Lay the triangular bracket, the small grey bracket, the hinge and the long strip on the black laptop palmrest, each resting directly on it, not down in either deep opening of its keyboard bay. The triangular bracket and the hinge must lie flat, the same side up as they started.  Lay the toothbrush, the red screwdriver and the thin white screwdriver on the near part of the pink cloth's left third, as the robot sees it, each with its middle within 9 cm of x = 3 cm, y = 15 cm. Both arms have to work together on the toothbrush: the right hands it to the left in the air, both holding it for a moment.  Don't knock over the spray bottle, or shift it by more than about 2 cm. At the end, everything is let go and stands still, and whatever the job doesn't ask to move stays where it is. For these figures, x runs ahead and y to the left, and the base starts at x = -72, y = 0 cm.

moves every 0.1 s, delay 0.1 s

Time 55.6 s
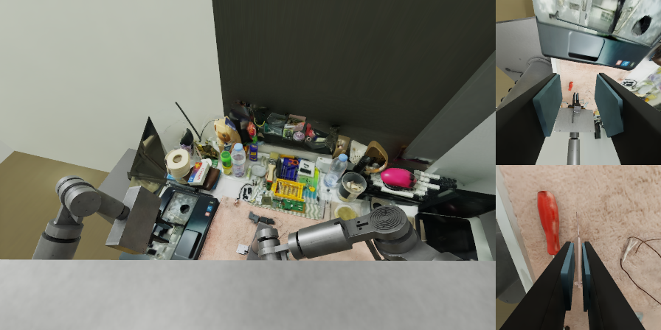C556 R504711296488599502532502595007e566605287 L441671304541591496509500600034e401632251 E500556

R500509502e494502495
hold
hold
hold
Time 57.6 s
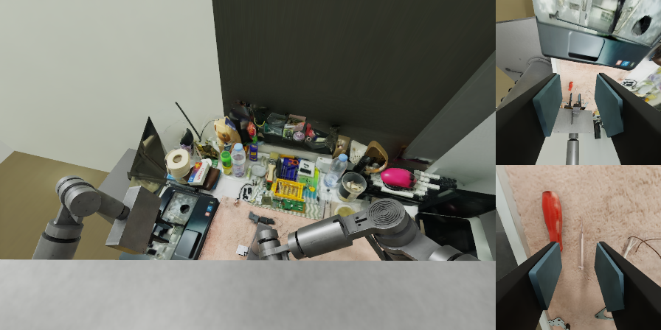C556 R504707295489599503531501595033e565602290 L441671304541591496509500600034e401632251 E500556

R499495500
R500499501
hold
hold
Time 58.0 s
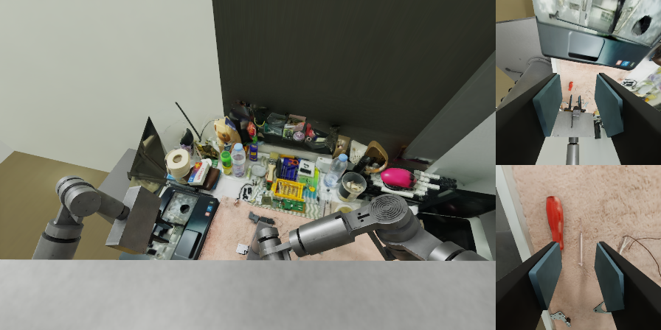C556 R504705295489599503531501595033e566601291 L441671304541591496509500600034e401632251 E500556

hold
R503501497500499499500e501501500
R513504490500496496500e504502501
R525506481500491493500e507502502
R536506474501488491500e510502503
R546505469501485488500e512503503
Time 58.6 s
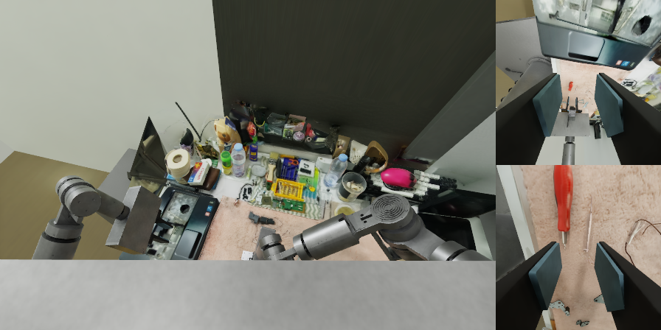C556 R509706291494600502524499597033e567601292 L441671304541591496509500600034e401632251 E500556

R554503466500483487500e513504503
R558500465500482487500e515504504
R559495467500481488500e516504503
R557491469500482489500e517504503
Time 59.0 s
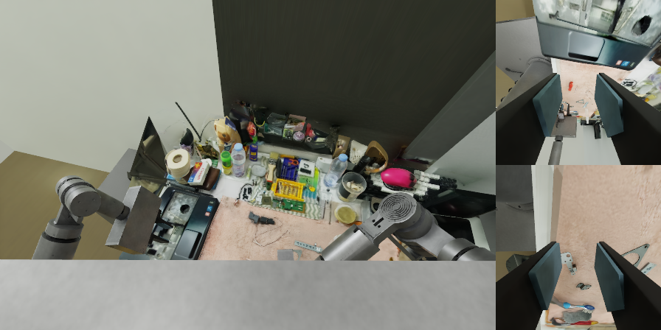C556 R535706275514599505494496600033e574603293 L441671304541591496509500600034e401632251 E500556

R554488471500483490500e515504502
R548485474499485492500e515503502
R541484478499487494500e514502502
R532486483499490496500e512502502
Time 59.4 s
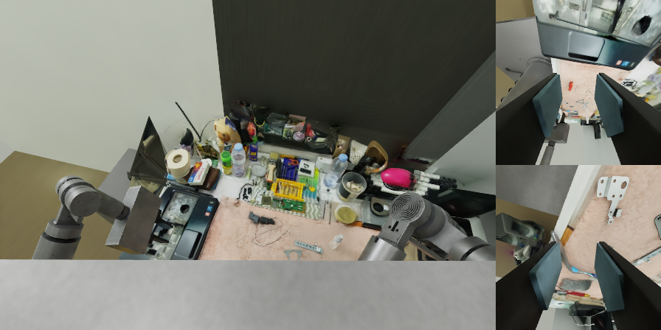C556 R556701264525596510471498596033e580604294 L441671304541591496509500600034e401632251 E500556

R522489487498493498500e509501502
R513493493499496499500e505501501
R505498498e502501500
hold
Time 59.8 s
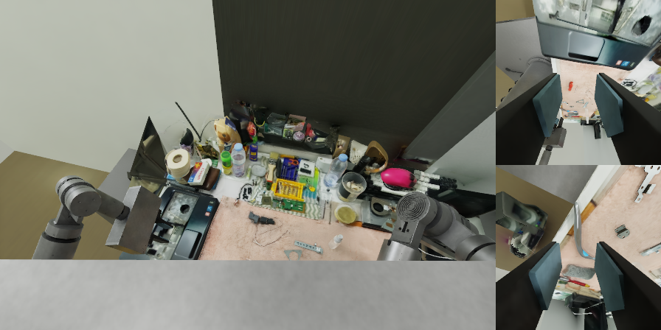C556 R566696259528595512460500592033e584604295 L441671304541591496509500600034e401632251 E500556

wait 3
R500509500e503505496
R502527501500497500500e512517486
R507539501500495500500e519524479
R509532499500497499500e515519482
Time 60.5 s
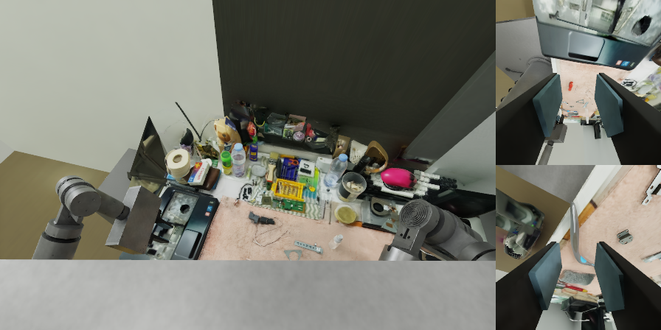C556 R566704260527595514457499590033e586608292 L441671304541591496509500600034e401632251 E500556

R505513498e506508492
R501502498
hold
hold
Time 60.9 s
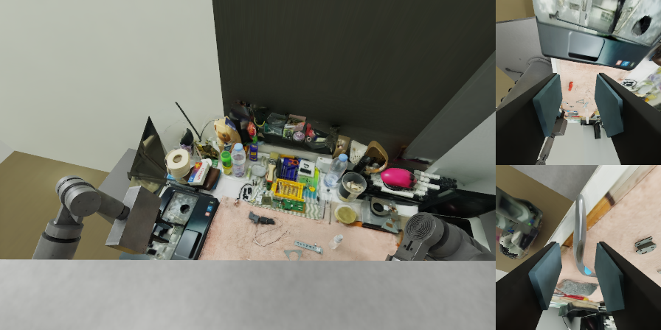C556 R569710259528595514455500589033e590613287 L441671304541591496509500600034e401632251 E500556

hold
R500503501499500500494
R500506501499500500494
R501506501e487495505
R500506500e484493507
R499505503
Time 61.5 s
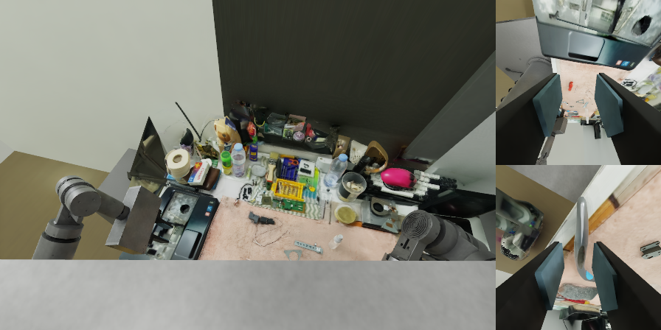C556 R569712259528595513456501590028e588612288 L441671304541591496509500600034e401632251 E500556

R500505501
R500505500
R500505500e487496503
R500504500e485494504
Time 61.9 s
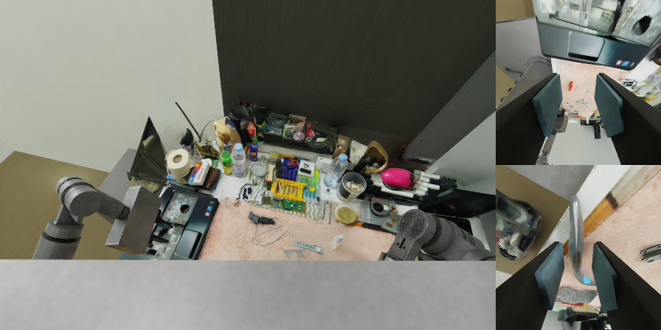C556 R569713260528595513456500590028e586611289 L441671304541591496509500600034e401632251 E500556

R500502502
hold
R500501500500500500494
R500501500500500500494
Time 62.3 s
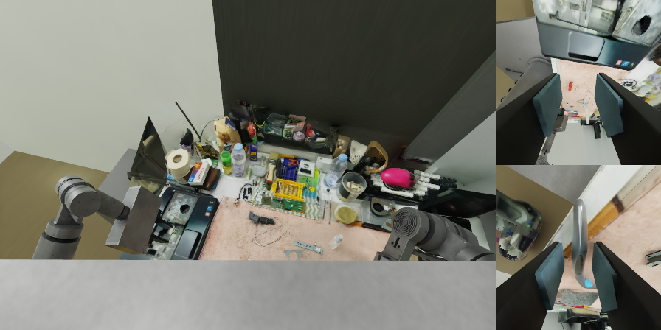C556 R569715259528595513455501589028e582610289 L441671304541591496509500600034e401632251 E500556

R500500500500500500489
R500500500500500500489
R500501500500500500491
R500501500500500500492
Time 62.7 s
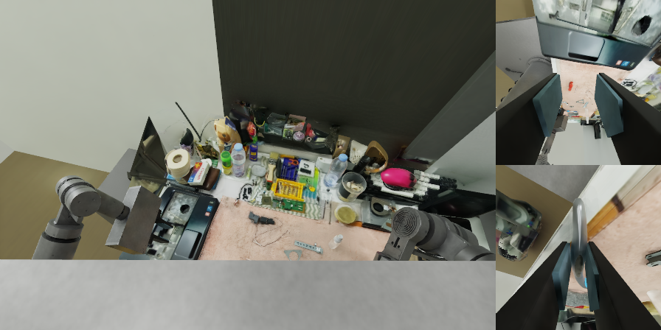C556 R569715260528595513455501589014e582610289 L441671304541591496509500600034e401632251 E500556

R500500500500500500494
R500500500500500500495
R500501500500500500495
R500501500500500500495
R500495500500500500504
R500490500
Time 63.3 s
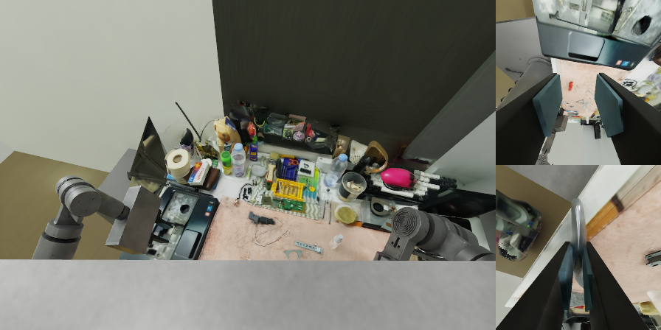C556 R569715260528595513455501589008e582610289 L441671304541591496509500600034e401632251 E500556

R500490501e494493507
R500491500e493493506
R499496501
hold
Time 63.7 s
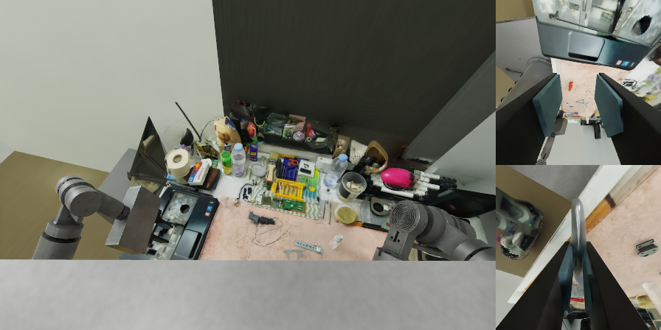C556 R569710259528595513455501589008e581607292 L441671304541591496509500600034e401632251 E500556

hold
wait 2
R500491499e504499502
R500470497e513497506
R500455499e519495508
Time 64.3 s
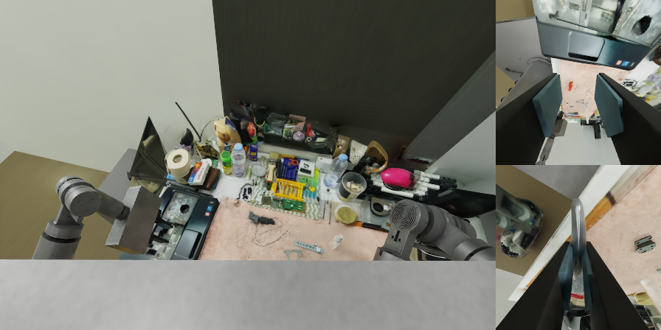C556 R569709259528595513455501589008e581607292 L441671304541591496509500600034e401632251 E500556

R500464501e516495506
R499486501e506499502
R499498500
hold
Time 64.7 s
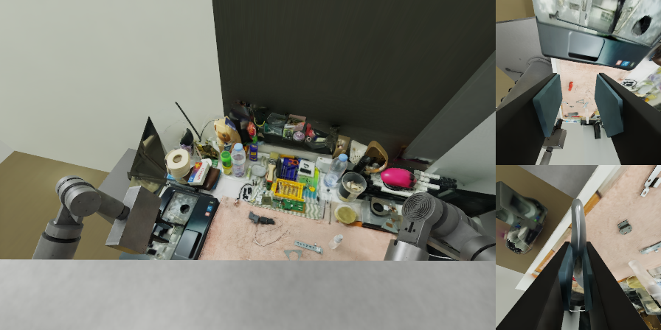C556 R569695259528595513455501589008e587605295 L441671304541591496509500600034e401632251 E500556

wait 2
L505502501499498500500e503500501
L517506504498494501500e509501502
L532510508498490501500e516501502
L545511510498487501500e522500503
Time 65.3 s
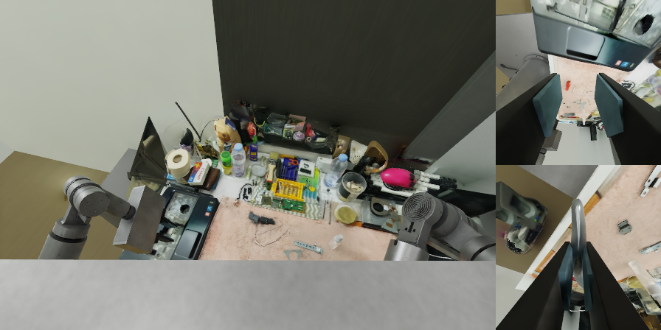C556 R569695259528595513455501589008e587605295 L446673306540592498502502600034e404632251 E500556

L552509510499486501500e526500503
L554505510501487500500e527499503
L551502509502489499500e524498503
L541499507502492499500e519498502
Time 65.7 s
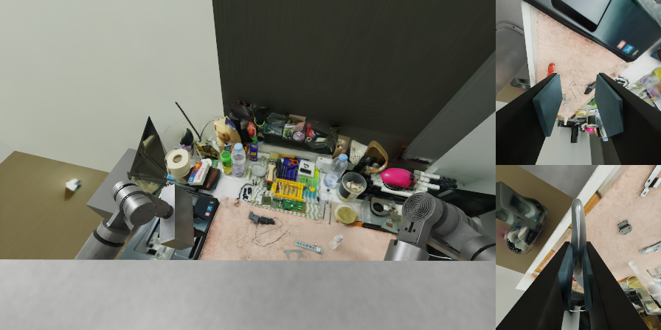C556 R569695259528595513455501589008e587605295 L465676311539592505482502598034e413632253 E500556

L525498503501495499500e512498501
L510500501e504500500
hold
hold
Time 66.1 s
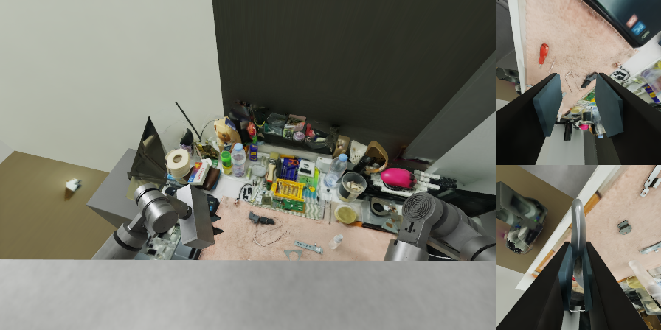C556 R569695259528595513455501589008e587605295 L477676312540591510474501597034e419631254 E500556

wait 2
R500500500501501500500e500501499
R498501501501503501500e500501499
R494502502501505502500e500500500
R491502504503508503500e498501499
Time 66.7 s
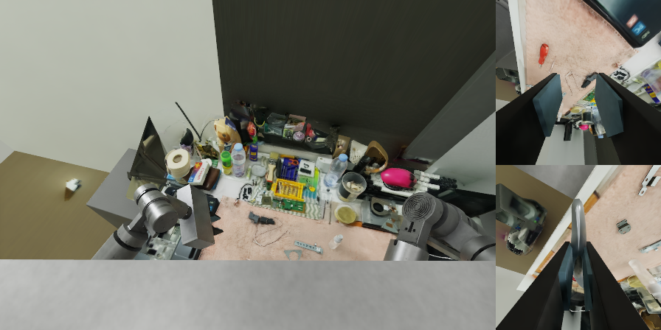C556 R568695260528595513457500590008e587605295 L477676312540591510474501597034e419631254 E500556

R488502503503511504500e498502498
R485502505504513504500e498502498
R483502506504516505500e498502498
R480502506504518506500e498501499
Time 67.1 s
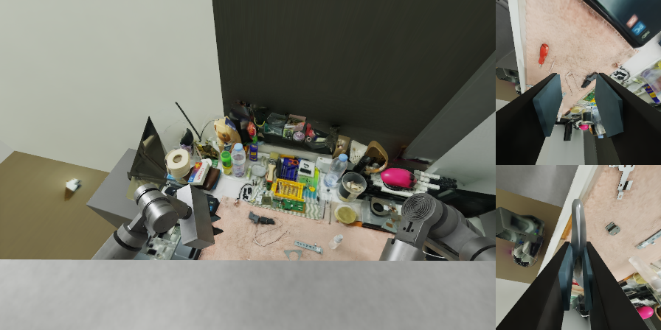C556 R563696262524596514475493597008e587605294 L477676312540591510474501597034e419631254 E500556

R478502507505519507500e497502498
R477502508504521508500e498502498
R476501509504524508500e498502498
R474501511504526508500e496502497
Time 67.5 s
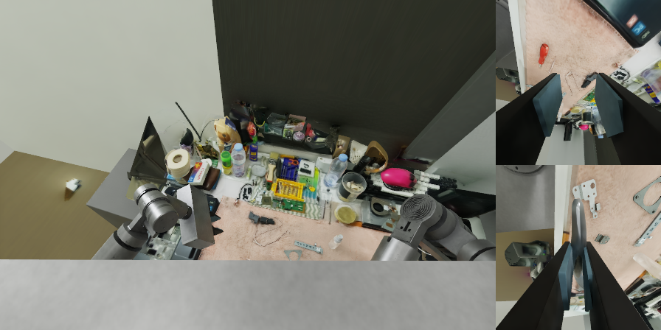C556 R553697265517598513508485599008e586606294 L477676312540591510474501597034e419631254 E500556

R472501511504527508500e496503497
R472499512504528509500e496503496
R471498512503530510500e498502497
R472498514502531509500e497503497
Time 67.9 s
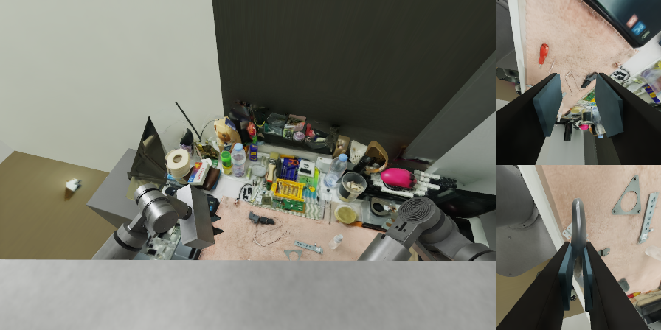C556 R541696270510599513551484584008e584607292 L477676312540591510474501597034e419631254 E500556

R472498515502532509500e497503497
R472497516501533510500e497503497
R472496516500533510500e498503497
R473495517500534509500e496503496
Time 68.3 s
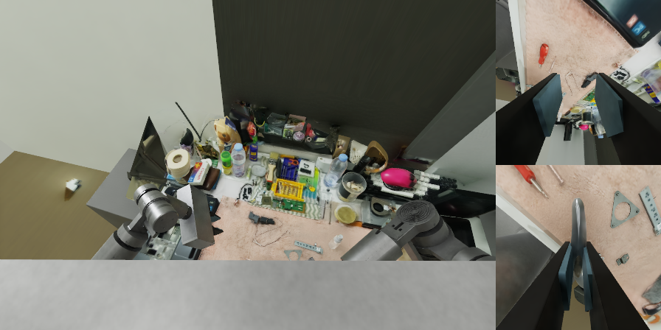C556 R530695276502599512584492553008e584607291 L477676312540591510474501597034e419631254 E500556

R474495517499535510500e497503496
R476495517498535510500e498503497
R478495518497535509500e497503496
R479495518496535509500e497503496
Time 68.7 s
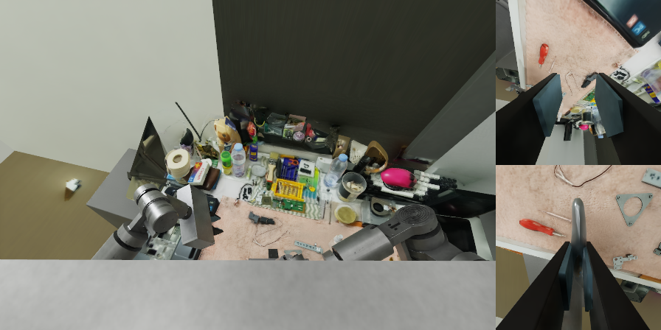C556 R517693284492599512600508495008e582608290 L477676312540591510474501597034e419631254 E500556

R481495518496534509500e497503496
R482495518496533508500e497503496
R484495517495533508500e497503496
R485495517494533508500e498504496
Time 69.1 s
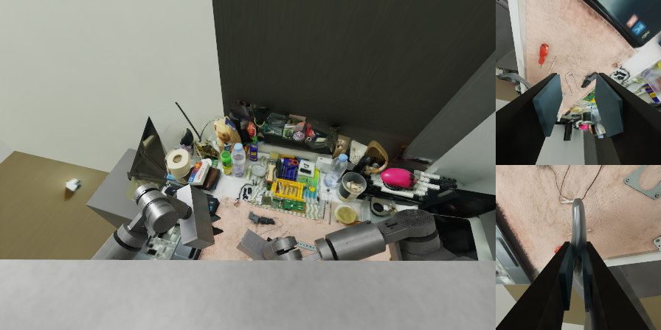C556 R508690292485598512581519444008e581610288 L477676312540591510474501597034e419631254 E500556

R488496516494531508500e498504496
R489497515494530507500e499503496
R491498515493529506500e497503496
R492498514493527506500e498503496
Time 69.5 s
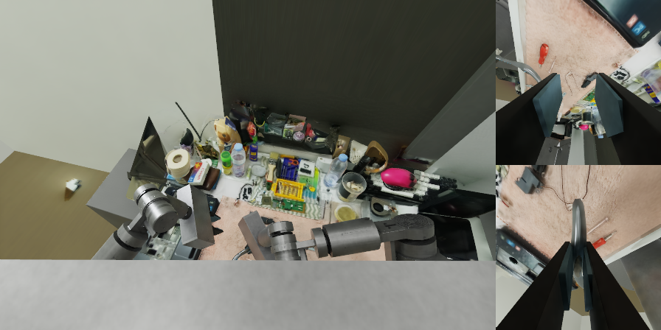C556 R502689300479597511543519412008e580611286 L477676312540591510474501597034e419631254 E500556

R494498513493526506500e499503496
R494499512494524506500e499503497
R496500510494522505500e498502497
R497500509494520504500e498502497
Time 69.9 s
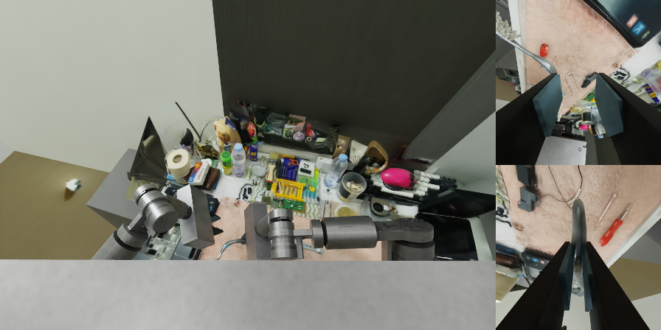C556 R499688305474596510504512401008e580612285 L477676312540591510474501597034e419631254 E500556

R497500508495517503500e497502497
R498500507495515503500e498502498
R499500505496513503500e499502498
R499501504497510502500e499501498
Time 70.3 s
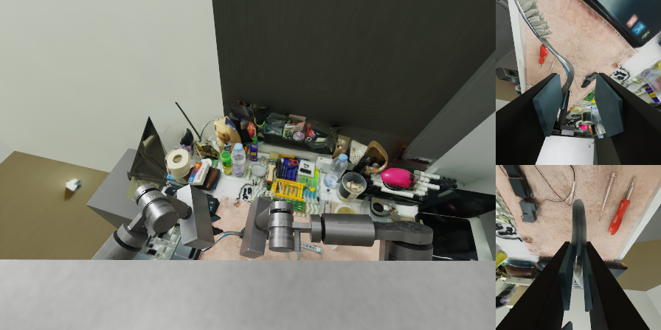C556 R498687309471595510478504403008e579612284 L477676312540591510474501597034e419631254 E500556

R500501503497506501500e498501499
R500501501499504500500e499500499
Re499500500
hold
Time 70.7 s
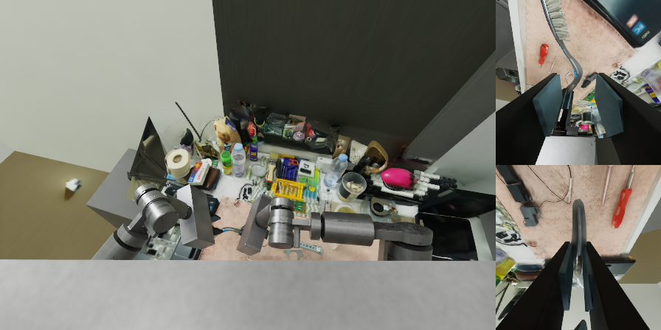C556 R497687311470595510469500405008e579613284 L477676312540591510474501597034e419631254 E500556

hold
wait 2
L503505500
L506509501
L506510501
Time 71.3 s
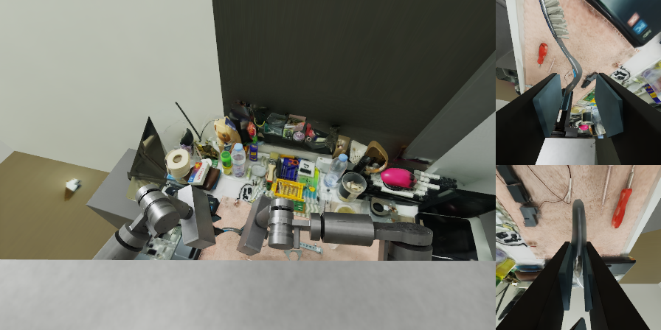C556 R497687311470595510468500405008e579613284 L478677313540591510474501597034e419631254 E500556

L505509501501501501500
L504508501
L504507500
L504506500
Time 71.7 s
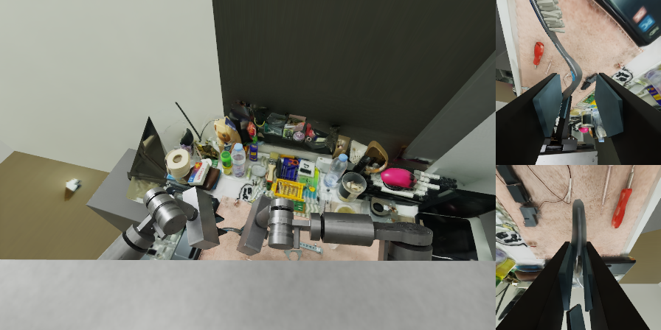C556 R497687311470595510468500405008e579613284 L480681313539591511474500597034e420631254 E500556

L504506501
L503506501
L502505500
L502504500
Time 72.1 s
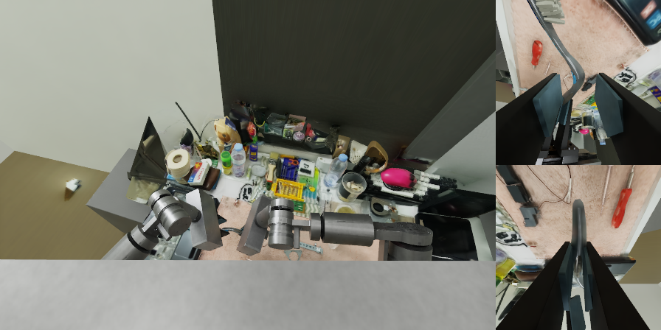C556 R497687311470595510468500405008e579613284 L482683313539592510474500597034e420631253 E500556

L501504500
L501504501
L502504500
L501504500
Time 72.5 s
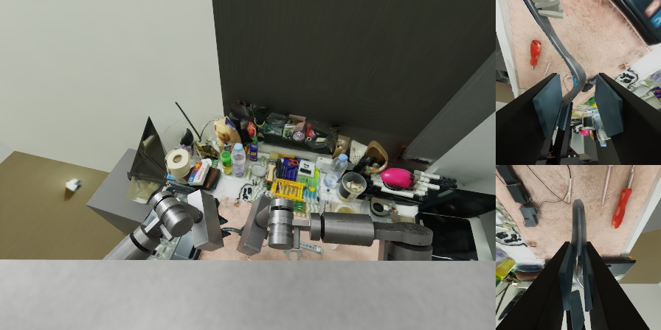C556 R497687311470595510468500405008e579613284 L483685313539592510474500597034e421631253 E500556

L501503500
L501503500
L501503500
L501502501
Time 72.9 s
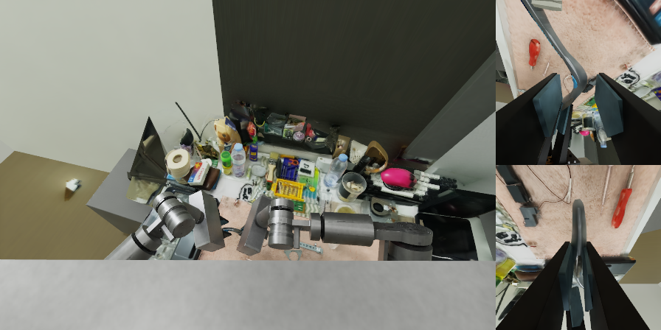C556 R497687311470595510468500405008e579613284 L483686313539592510474500597034e421631254 E500556

L501502501e496500503
L501502500e496501503
L500502500
L501502500
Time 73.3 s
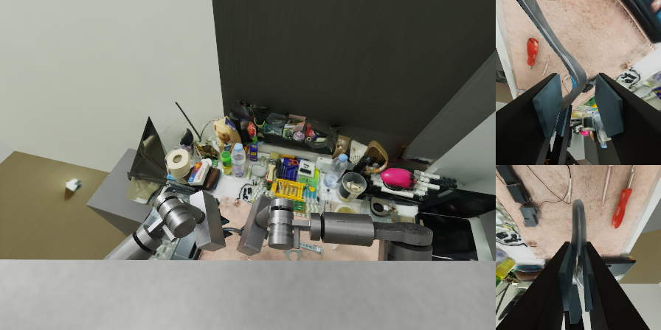C556 R497687311470595510468500405008e579613284 L484687314539591510475500597034e420631254 E500556

L501503500
L500502500
L500502500
L501503501
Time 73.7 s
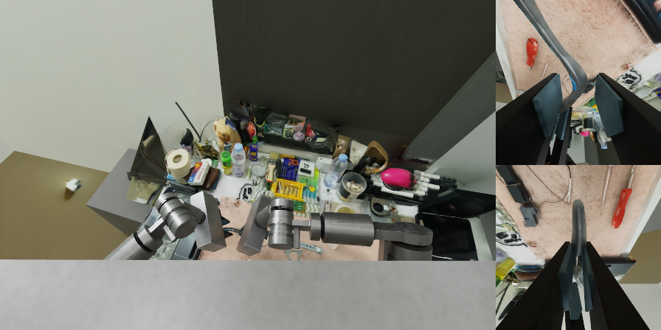C556 R497687311470595510468500405008e579613284 L484688314539591510475500597034e420631254 E500556

L501502501
L500501500500500500494
L500500500500500500494
L500500500500500500489
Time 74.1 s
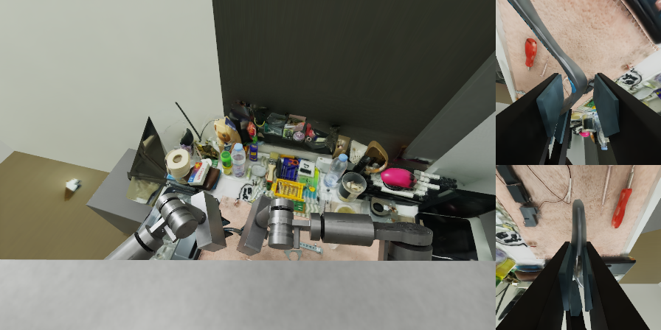C556 R497687311470595510468500405008e579613284 L484688314539592510475500597030e420631255 E500556

L500500500500500500489
L500500500500500500489
L500501500500500500489
L500501500500500500490
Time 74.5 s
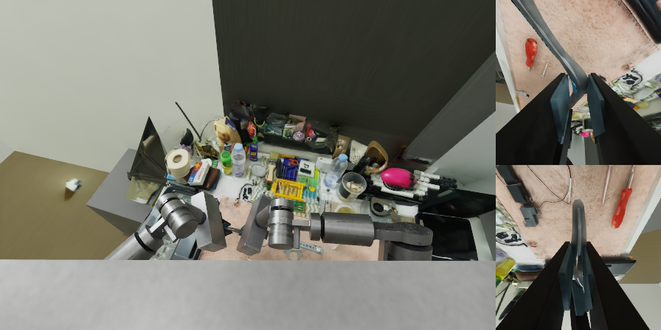C556 R497687311470595510468501405008e579613284 L484688314539591510475500597018e420631255 E500556

L500500500500500500494
L500500500500500500494
L500500500500500500494
L500501500500500500504
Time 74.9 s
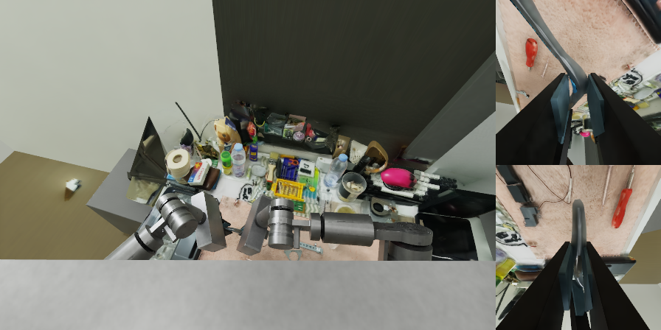C556 R497687311471595510468501405008e579613284 L484688314539591510475500597018e420631255 E500556

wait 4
R500500500499500500517
R500500500499500500517
R500500501500499500508
hold
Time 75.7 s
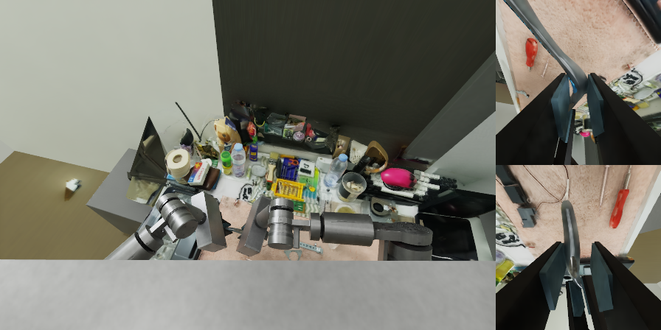C556 R497687310471595509469499405025e579613284 L484688314539591510475500597018e420631254 E500556

hold
hold
R502494499
R504489499
R503488499
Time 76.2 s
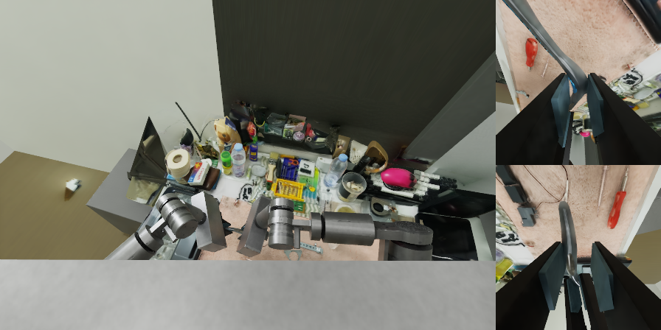C556 R498686309471595509470499405025e579612284 L484688314539591510475500597018e420631254 E500556

R504487499
R504487499
R504488499
R504488499
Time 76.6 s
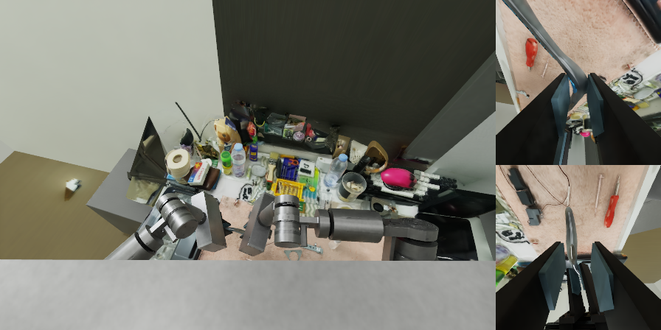C556 R499680308471595509470499405025e582612286 L484688314539591510475500597018e420631254 E500556

R504487499e507494509
R504487499e507493510
R504487501
R502493500
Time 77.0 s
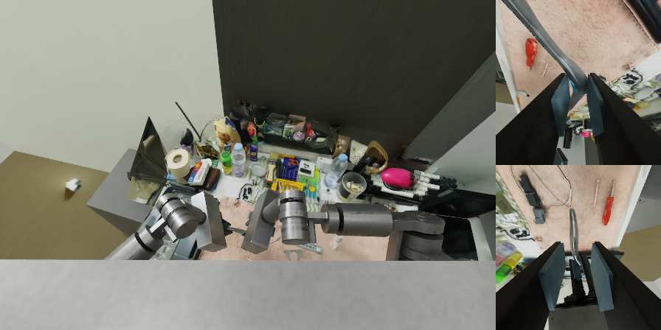C556 R501674308470595509469499405025e584610288 L484688314539591510475500597018e420631254 E500556

hold
hold
hold
L501509496500499500500e500502495
L504528488500498500500e501504485
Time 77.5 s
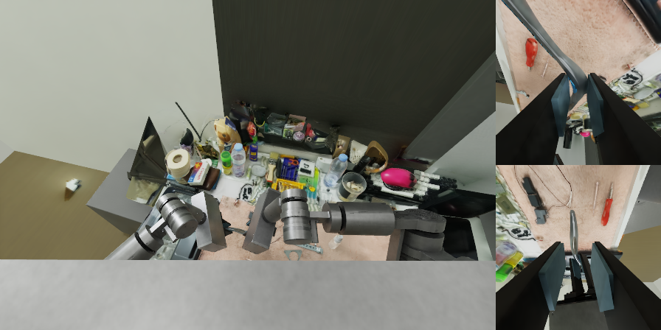C556 R501673308471595509470500405025e585609289 L485689314539591511474500597018e420631254 E500556

L505541479499498500500e501504479
L503533480e501503483
L501514490e500502492
L500503498
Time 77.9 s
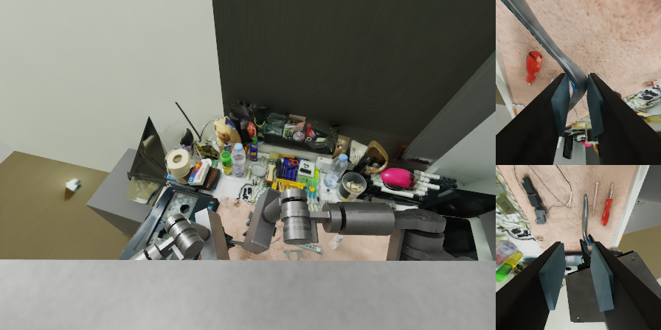C556 R501673308471595509470499405025e585609289 L486702307538592510473501596018e421632248 E500556

hold
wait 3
L501507500e499500500
L502524499e498500504
L500535498e496500507
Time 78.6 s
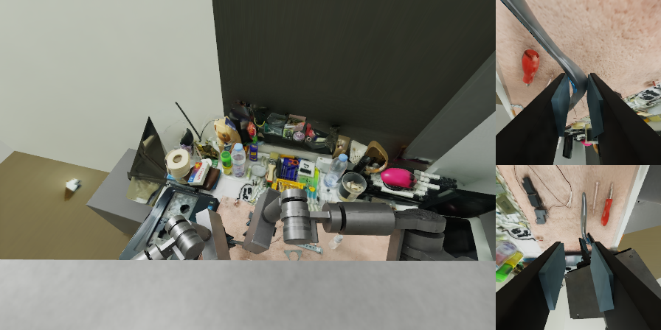C556 R501673308471595509470499405025e585609289 L487705307539591511472500596018e421632248 E500556

L498528498e497500506
L498512499e498500502
L499503499
hold
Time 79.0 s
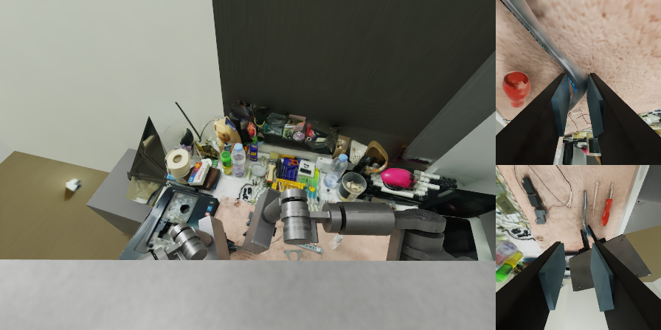C556 R501673308471595509470499405025e585609289 L487714306539592510473501596018e420631250 E500556

hold
hold
L500500500500499500514
L500500500500499500511
hold
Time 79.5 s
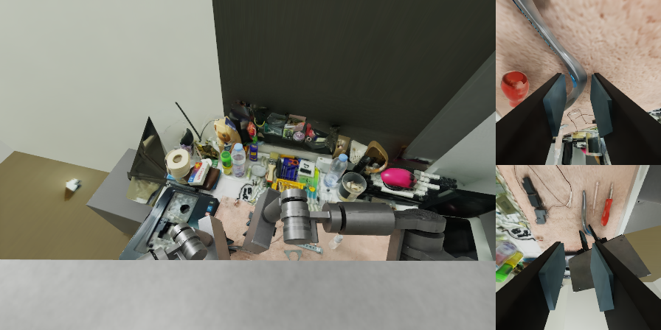C556 R501673308471595509470499405025e585609289 L486714306539592511472501596027e420631250 E500556

hold
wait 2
L500495500
L500490500
L500489501
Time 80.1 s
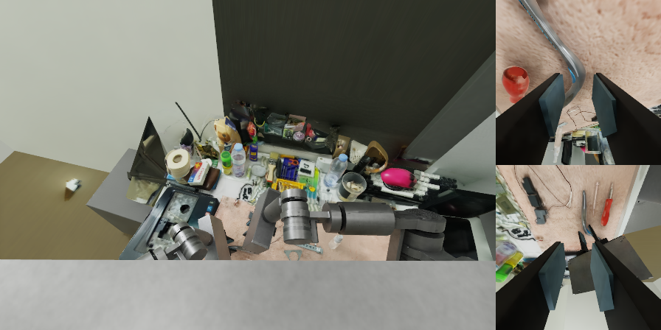C556 R501673308471595509470499405025e585609289 L487712307539591511471501596029e420632250 E500556

L500489501
L500488500500500499511
L500487500500500499511
L500487500e506500494
